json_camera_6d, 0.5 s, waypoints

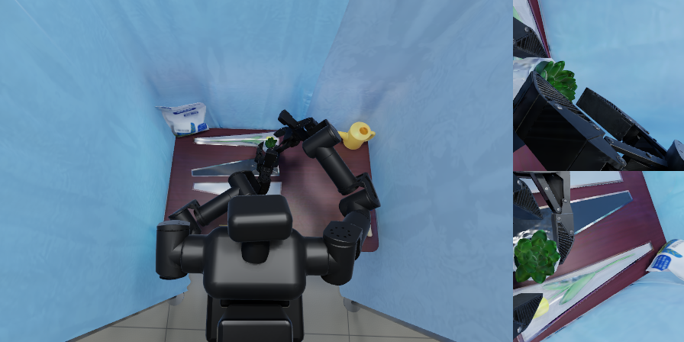R 72 -132 1244, -63 15 76, 34 -82 45, 84. L 61 -119 1281, 15 -72 68, 97 25 5, 60. Camera 1287, 0 -32 -95
{"right": {"position": [0.072, -0.132, 1.244], "rotation": [-0.698, -0.544, -0.465, 0.344, -0.825, 0.449], "gripper": 0.084}, "left": {"position": [0.061, -0.119, 1.281], "rotation": [0.204, -0.650, -0.732, 0.968, 0.248, 0.049], "gripper": 0.060}}

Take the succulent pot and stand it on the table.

{"right": {"position": [0.055, -0.123, 1.264], "rotation": [-0.697, -0.548, -0.462, 0.343, -0.821, 0.456], "gripper": 0.042}, "left": {"position": [0.061, -0.119, 1.281], "rotation": [0.203, -0.650, -0.732, 0.968, 0.246, 0.050], "gripper": 0.042}}
